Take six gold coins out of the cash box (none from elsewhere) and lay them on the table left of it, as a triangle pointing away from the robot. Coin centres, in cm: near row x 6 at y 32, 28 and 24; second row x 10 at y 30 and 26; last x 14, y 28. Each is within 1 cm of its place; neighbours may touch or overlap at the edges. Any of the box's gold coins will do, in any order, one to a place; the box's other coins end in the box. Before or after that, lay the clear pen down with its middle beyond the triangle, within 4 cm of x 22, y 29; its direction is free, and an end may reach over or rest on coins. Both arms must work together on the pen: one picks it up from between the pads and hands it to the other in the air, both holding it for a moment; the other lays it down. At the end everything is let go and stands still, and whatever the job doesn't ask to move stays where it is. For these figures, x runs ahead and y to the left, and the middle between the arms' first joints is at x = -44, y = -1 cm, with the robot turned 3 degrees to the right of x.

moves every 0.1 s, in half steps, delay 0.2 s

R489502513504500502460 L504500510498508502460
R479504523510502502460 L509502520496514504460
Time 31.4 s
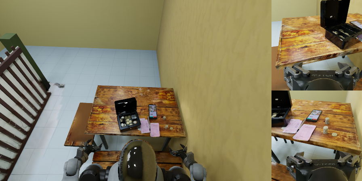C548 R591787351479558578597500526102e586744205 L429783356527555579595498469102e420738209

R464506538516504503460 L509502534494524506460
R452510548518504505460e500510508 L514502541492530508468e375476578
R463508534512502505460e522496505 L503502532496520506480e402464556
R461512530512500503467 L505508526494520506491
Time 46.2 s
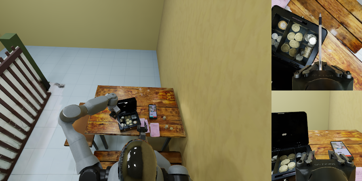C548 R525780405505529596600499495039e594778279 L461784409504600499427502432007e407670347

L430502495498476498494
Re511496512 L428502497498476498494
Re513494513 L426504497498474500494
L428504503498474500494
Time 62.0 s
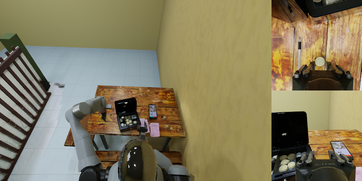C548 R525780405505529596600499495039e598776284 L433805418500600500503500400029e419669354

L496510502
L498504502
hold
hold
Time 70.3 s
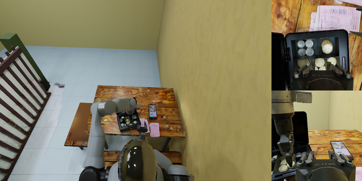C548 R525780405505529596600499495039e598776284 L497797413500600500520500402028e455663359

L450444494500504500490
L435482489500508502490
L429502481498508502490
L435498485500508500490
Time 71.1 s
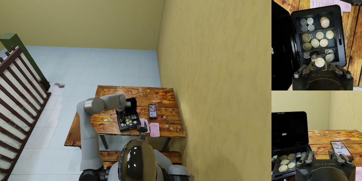C548 R525780405505529596600499495039e598776284 L475784410500600501512501401028e441650351

L433502487498506500490
L432506493500506500490
L432512495500508502490e451506488
L432514493500508502490e454510490
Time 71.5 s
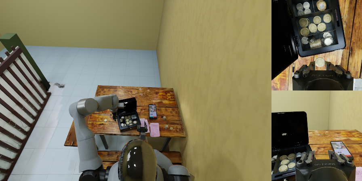C548 R525780405505529596600499495039e598776284 L461785408500600500506500400028e433648348

L442520497500506498490
L438526501500506500490
L436528505500508500490
L438534507500508500490
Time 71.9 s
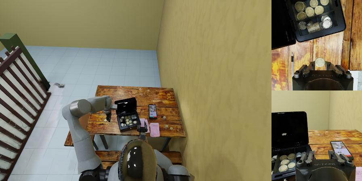C548 R525780405505529596600499495039e598776284 L447788407500600500500500400028e424650346

L440536509500506500490
L446536508500506502490
L464522510
L482524507e484524505
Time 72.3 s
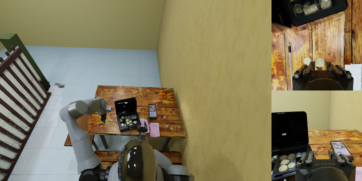C548 R525780405505529596600499495039e598776284 L434795408500600500494500400028e419655347

L490530506e484528507
L494532502
L496522506
L496518506
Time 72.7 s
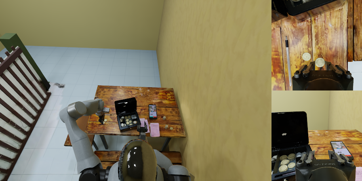C548 R525780405505529596600499495039e598776284 L430801408499600500493500400028e417660348

L498516504
L498512504500502498490
L498510504
L498512504
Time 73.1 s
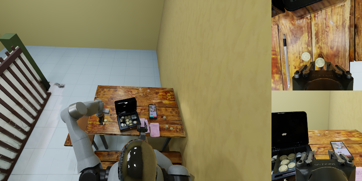C548 R525780405505529596600499495039e598776284 L429805408499600500493500400028e417662350

L500512504
L500508504
L502504506
L502502506
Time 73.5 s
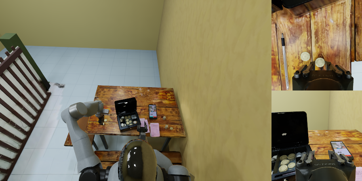C548 R525780405505529596600499495039e598776284 L428807408500600499493499400028e417664350

L502500504
L502498504
L504500504
L504500504
L504500504
L502500504
L502500504
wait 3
L502498502500500500514
L502498500500500500506
L502478500
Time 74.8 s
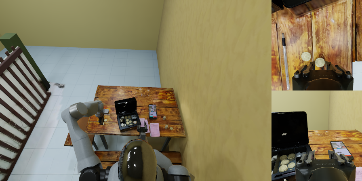C548 R525780405505529596600499495039e598776284 L428807409500600500493500400029e417664350

L504456498
L528434495502506502500
L549426486500512502500
L565442481498514500500
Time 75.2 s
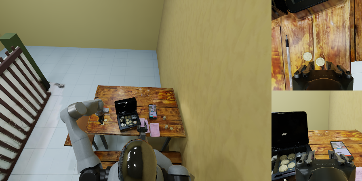C548 R525780405505529596600499495039e598776284 L430801409500600500492500400034e417661349

L563460483500514500500e510472490
L559470481498512500500e510480492
L566472489500512498500
L568476497500514500500
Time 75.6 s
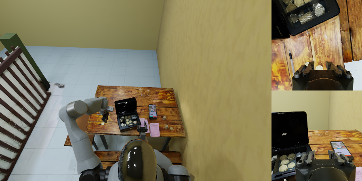C548 R525780405505529596600499495039e598776284 L442790406499600500482500402034e420652346

L568478497500514500500
L568484505500512500500
L569490511500512500500
L569492515500512500500
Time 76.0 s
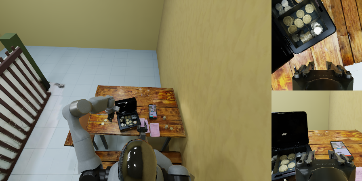C548 R525780405505529596600499495039e598776284 L456786406500600500472500404034e426650347

L567496517500512500500e525520521
L569500521500512500500e523528523
L567502521500512500500
L565504525500512500500
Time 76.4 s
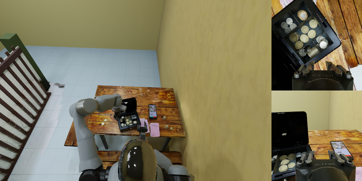C548 R525780405505529596600499495039e598776284 L470784409500600500463500407034e433652350

L563506525500512500500
L557506524500510500500e521538523
L537502516500506500500e499534516
L520518509
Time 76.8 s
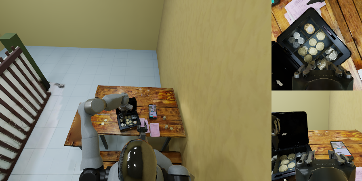C548 R525780405505529596600499495039e598776284 L483786413499600500455500411034e441657355

L508528506
L506530502500502500500
L506524504e488530511
L504518502e484530509
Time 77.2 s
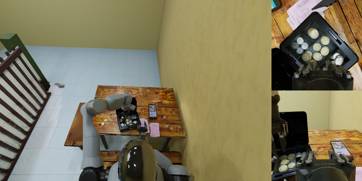C548 R525780405505529596600499495039e598776284 L488790415500600500453500412034e442663358

L506516498
L504512502
L502512502
L504512502e490522504
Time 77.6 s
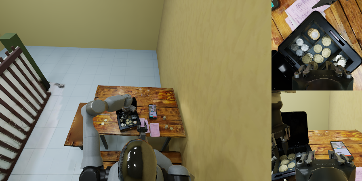C548 R525780405505529596600499495039e598776284 L489793415500600500452500412034e440668359

L502512502e488524505
L504508500
hold
hold
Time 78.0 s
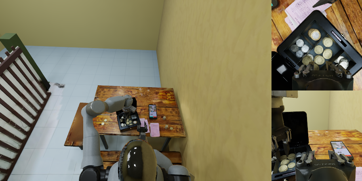C548 R525780405505529596600499495039e598776284 L489796416500600500452500412034e439671360

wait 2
L500504498
L500510498
L500514500
L498510502
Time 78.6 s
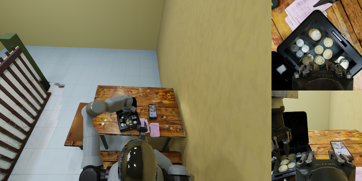C548 R525780405505529596600499495039e598776284 L489796416500600500453500412034e439671361

L498508502e486518503
L498510502e484522503
L502508498
L500502500
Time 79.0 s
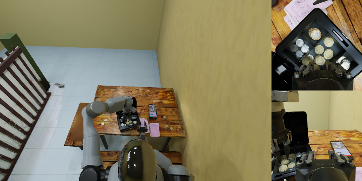C548 R525780405505529596600499495039e598776284 L489799416500600500452500412034e439674361

hold
hold
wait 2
L500500500500500500466
L500500500500500500466
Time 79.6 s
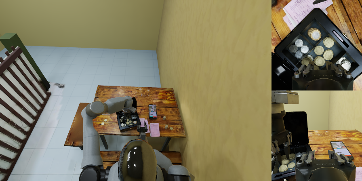C548 R525780405505529596600499495039e598776284 L489799416500600500452500412034e438675361

L500500500500500500472
L500500500500500500472
L500500500500500500472
hold
L500476500
L500452500
L482428497502498500490
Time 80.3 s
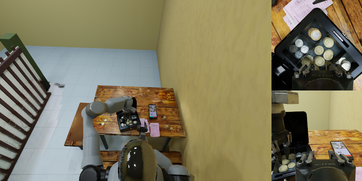C548 R525780405505529596600499495039e598776284 L489799416500600500453500412029e437674361

L461420488500494500490
L443452480500490500490e437472473
L435486479500490500490e435492475
L433502471496490498490
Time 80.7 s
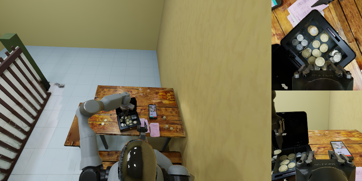C548 R525780405505529596600499495039e598776284 L483785415500600501456501410029e431667357

L457498484498492500490
L453502486500492500490
L443502480500490500490
L425502481500486502490
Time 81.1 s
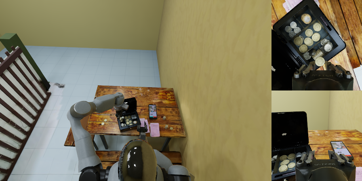C548 R525780405505529596600499495039e598776284 L472784411500600500462500407029e420666352

L457502486500492500490
L456510490500492500490
L442516491500490500490
L428522491500488500490
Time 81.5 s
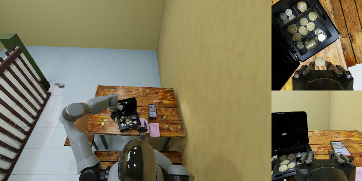C548 R525780405505529596600499495039e598776284 L460785409500600500470500405029e411665348

L456514494500492500490
L464524500500492500490
L456540506500490500490
L444550504498488502490
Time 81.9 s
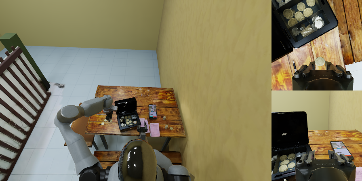C548 R525780405505529596600499495039e598776284 L449788408500600500477500403029e405667345

L462534504500492502490
L480530505500496500490
L488536503
L490538500500498500490
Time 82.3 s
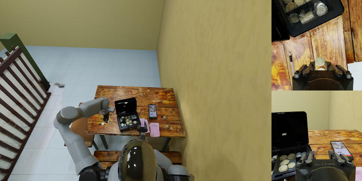C548 R525780405505529596600499495039e598776284 L441796409500600500483500401029e403671345

L494528500
L494522500
L494518500
L496516500
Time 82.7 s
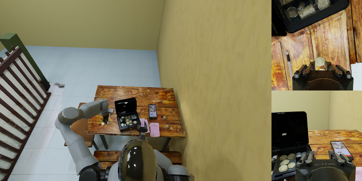C548 R525780405505529596600499495039e598776284 L439802409500600500484500401029e403674346

L496514500500498500490
L496514500
L496514500
L498512500
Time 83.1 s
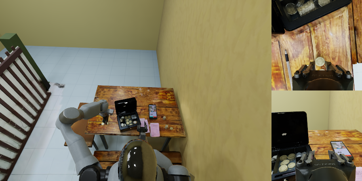C548 R525780405505529596600499495039e598776284 L438805409500600501485500401029e403676347

L500508500
hold
hold
hold
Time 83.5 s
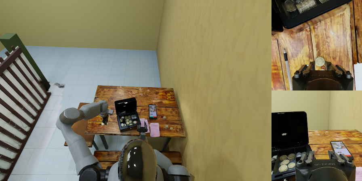C548 R525780405505529596600499495039e598776284 L438807409499600500485500401029e404677347

hold
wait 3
L500500500500500500514
L500500500500500500508
L502478500500500500505
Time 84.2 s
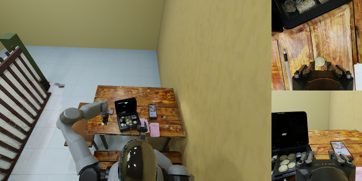C548 R525780405505529596600499495039e598776284 L438807409500600500485500401030e404677347

L502456498
L524428493500494500500
L543414484500490500500
L571422481500490498500
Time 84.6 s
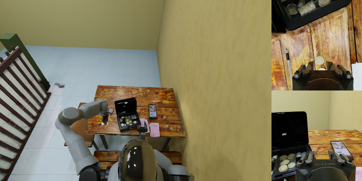C548 R525780405505529596600499495039e598776284 L439801409499600500486500401037e403674346

L587434480500488498500
L583460486500488500500
L576476499500490500500
L570486503500490500500e553476524
